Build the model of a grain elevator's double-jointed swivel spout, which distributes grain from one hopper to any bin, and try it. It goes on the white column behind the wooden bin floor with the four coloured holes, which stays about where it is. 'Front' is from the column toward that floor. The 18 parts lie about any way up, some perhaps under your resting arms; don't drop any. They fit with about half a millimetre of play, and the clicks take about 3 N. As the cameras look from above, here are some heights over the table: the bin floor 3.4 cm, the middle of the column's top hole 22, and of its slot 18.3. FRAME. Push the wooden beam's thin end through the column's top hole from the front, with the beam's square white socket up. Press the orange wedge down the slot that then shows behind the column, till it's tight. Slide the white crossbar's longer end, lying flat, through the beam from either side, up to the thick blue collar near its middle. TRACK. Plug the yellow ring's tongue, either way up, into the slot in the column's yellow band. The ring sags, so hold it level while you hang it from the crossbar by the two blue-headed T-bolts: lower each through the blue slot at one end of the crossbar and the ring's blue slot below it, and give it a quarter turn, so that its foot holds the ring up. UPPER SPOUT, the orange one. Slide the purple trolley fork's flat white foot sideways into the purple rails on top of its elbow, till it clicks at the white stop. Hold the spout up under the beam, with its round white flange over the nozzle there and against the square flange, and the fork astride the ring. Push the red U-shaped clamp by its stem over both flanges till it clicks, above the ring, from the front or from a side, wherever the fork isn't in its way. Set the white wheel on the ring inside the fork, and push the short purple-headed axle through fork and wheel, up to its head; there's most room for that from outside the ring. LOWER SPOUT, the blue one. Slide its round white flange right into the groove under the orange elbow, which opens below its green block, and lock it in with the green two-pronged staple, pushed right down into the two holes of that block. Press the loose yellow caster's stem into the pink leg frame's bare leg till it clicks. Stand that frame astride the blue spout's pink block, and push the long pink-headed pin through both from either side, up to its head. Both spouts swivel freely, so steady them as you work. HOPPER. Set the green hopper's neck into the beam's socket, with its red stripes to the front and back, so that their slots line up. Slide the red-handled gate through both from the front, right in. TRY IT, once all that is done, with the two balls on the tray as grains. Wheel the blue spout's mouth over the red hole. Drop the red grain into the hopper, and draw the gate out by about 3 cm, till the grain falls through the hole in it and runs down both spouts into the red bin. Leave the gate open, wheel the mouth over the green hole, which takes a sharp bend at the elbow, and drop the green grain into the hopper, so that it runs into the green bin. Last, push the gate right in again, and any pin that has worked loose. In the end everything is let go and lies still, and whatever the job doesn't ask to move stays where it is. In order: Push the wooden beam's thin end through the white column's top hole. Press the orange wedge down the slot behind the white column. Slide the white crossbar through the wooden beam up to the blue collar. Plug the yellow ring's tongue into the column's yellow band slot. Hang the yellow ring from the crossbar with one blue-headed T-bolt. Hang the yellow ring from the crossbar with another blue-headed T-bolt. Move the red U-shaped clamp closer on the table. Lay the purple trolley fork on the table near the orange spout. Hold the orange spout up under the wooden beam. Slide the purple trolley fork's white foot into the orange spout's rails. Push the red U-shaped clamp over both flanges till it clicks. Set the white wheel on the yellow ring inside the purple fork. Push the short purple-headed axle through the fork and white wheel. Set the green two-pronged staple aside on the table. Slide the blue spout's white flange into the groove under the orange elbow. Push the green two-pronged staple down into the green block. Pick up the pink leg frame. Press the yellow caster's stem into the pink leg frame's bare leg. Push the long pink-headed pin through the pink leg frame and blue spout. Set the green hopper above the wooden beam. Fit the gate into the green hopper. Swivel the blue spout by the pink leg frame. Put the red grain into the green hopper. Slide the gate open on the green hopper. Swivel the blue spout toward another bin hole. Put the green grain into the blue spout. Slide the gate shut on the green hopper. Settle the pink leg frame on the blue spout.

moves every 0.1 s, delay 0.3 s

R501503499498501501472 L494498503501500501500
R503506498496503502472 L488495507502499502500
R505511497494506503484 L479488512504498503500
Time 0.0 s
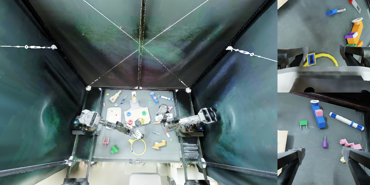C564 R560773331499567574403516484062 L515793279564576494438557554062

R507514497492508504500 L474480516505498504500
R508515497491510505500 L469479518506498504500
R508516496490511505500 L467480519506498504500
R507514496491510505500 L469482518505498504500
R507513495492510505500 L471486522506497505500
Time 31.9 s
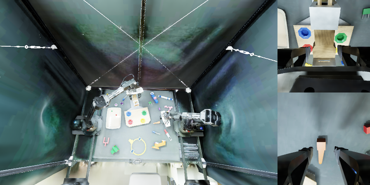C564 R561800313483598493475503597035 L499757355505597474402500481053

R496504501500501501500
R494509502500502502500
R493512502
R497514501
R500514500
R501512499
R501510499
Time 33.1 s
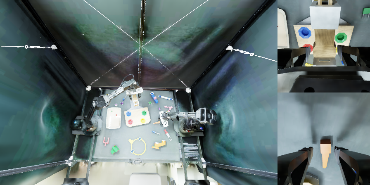C564 R557806314480598494478502598035 L499757355505597474402500481053

R504504498
R504503498
R503502498
R503502498
R503502498
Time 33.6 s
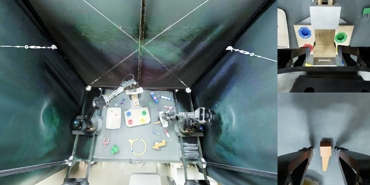C564 R557808314480598494479502598035 L499757355505597474402500481053

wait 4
R501501500
R500502500
R500503500
R500504500
R500504500
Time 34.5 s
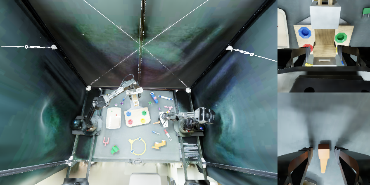C564 R558809314481598494478502598035 L499757355505597474402500481053

R500500500
R500500500
R499499500
R499498500
hold
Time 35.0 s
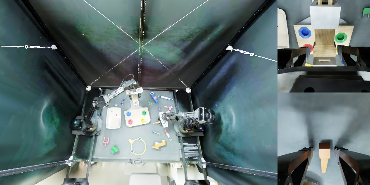C564 R557809314480598494478501598034 L499757355505597474402500481053

R498498500
hold
R498499501
R497498501500501501500
R497497501
R497497500
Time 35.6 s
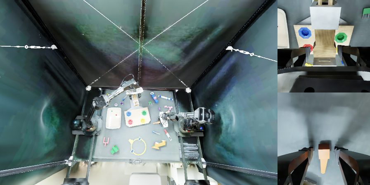C564 R558809313481598494478502597034 L499757355505597474402500481053

R497498501
R498498500
R497498500
R497498501
R498498501
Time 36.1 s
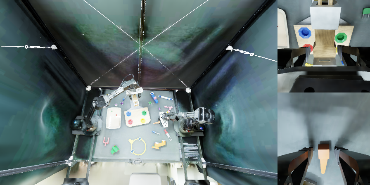C564 R558809313481598494478502598034 L499757355505597474402500481053

R498499501
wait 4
R500500500500500501466
R500500500500500501466
R501500500500500500480
R503501499500500499484
R502501499500500500484
R502501500500500500484
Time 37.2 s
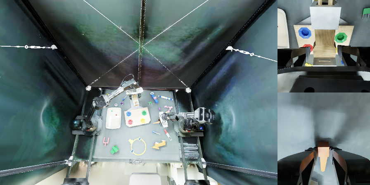C564 R557808314479598494478501598017 L499757355505597474402500481053

R502501499
R502501500
R502501499
R502501500
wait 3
R501493499 L500496501
R501486500 L500492502
R499474501500498500490 L500486504
R494464503500497501490 L500485505
R487455508501492503490 L488482502
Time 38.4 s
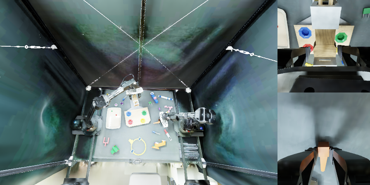C564 R558807313479598494478502598017 L499756355505597474402500481053

R483450511501487505490 L477478497
R481457512501485506490 L472476487500500501500
R479465511501484506490 L470477479
R480474509501487506490 L476485477
R479477508501487507490 L478491475501502501500
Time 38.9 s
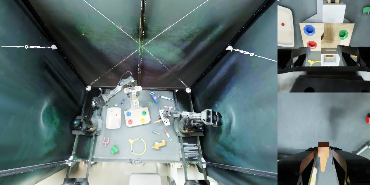C564 R555791314479597490463501593017 L492745354505597474402500481053

R479478509501486507490 L477495469500503502500
R480481509501488506490 L481498470500503501500
R480482510501488507490 L486502467
R478482510502487508490 L491506463
R479483511502488508490 L493507462
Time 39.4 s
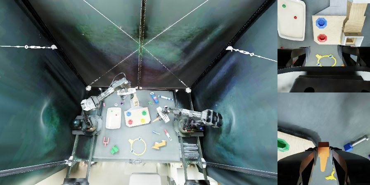C564 R550783316474596486445497583017 L482739345504597475402500482053

R477482512503486509490 L504511464
R474480513503483510490 L513516467
R473478515504482512490 L517518475
R472477517505482513490 L518516481
R473477518505483513490 L512513491
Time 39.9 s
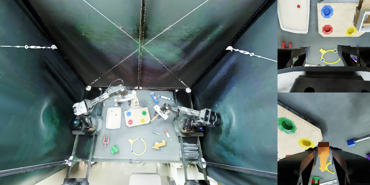C564 R543777318468593481428489568017 L479740330505597475402501482053

R473477518506483513490 L508512496
R474476519507483514490 L506510498
R475476519507483514490 L506510498
R476476520508483514490 L505510498
R476476521508484514490 L505509498
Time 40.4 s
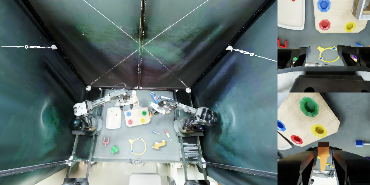C564 R534771323459588476414472543017 L483742325506597476401502483053

R477475522509485515490 L504506499
R477474522510485515490 L503503498
R484481516507491511490 L502501499
R485481515506492510490
R486481516507491510490
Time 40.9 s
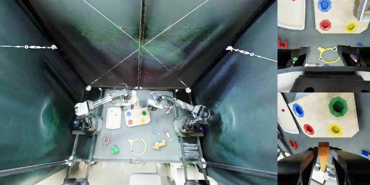C564 R527764330450582473413452514017 L484744324504597475401499483053

R485480516508491511490
R489484513505495508490
R490484511505496507490
R490485511505496507490
R490484511505496507490
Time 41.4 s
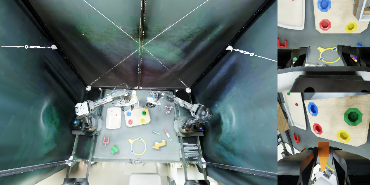C564 R523760334445578472419442497017 L484744324503597475401499483053

R491485511505496507490
R492485510504497507490
R491485511504497506490
R492485509504497506490
R493486509504498505490
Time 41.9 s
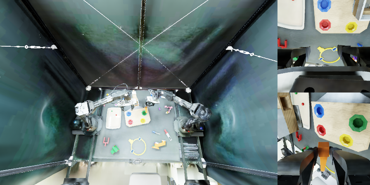C564 R521758337442576472423437488017 L484744324504597475401499483053

R494488507503499504490
R495488506502500504490
R495489506502500504490
R495489505502500503490
R495489505502500503490
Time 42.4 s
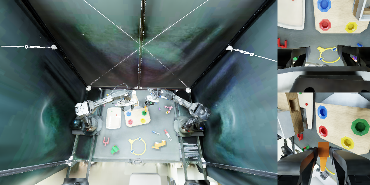C564 R521757338440575472425435485017 L484744324504597475401499483053

R496492504502500503490
R498495503
R499496502
R500498501
R500499501
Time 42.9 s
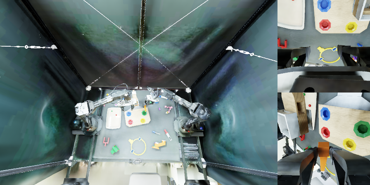C564 R520755339439574473427434484017 L484744324504597475401499483053

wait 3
R496493506504495504490
R490487513509490509490 L499500500500499500500
R488485518511488511490
R488486520512487512490
R489486520512487512490
R490486520512488512490
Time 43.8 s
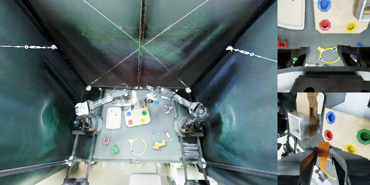C564 R518751342435571474435430472017 L484744324504597475401499483053

R490487519513489512490
R489487518514489512490
R489487518514490512490
R488488517513490512490
R488488516514490512490
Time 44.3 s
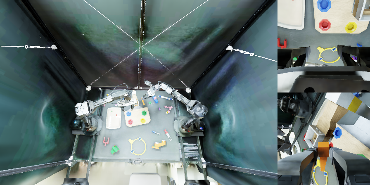C564 R514745351426563475457428445017 L484745324504597475402499482053

R488488516514491512490
R487488515515491512490
R486489515515492512490 L500498501
R485490514515492512490
R485489514515493512490
